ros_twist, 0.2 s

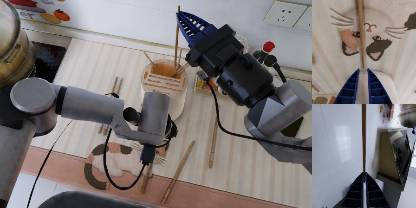R 537 -34 442, 64 77 1, -77 64 2, 4. L 383 -19 43, 20 -1 -98, 5 100 0, 17. Camera 143 -61 875, 37 8 -93, 21 -98 0

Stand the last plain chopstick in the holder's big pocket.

right_twist: {linear: {x: -0.013, y: -0.013, z: -0.173}, angular: {x: 0.00, y: 0.00, z: 0.00}}
right_gripper: {position: 0.000}
left_twist: {linear: {x: -0.005, y: -0.003, z: -0.088}, angular: {x: 0.00, y: 0.00, z: 0.00}}
left_gripper: {position: 0.017}
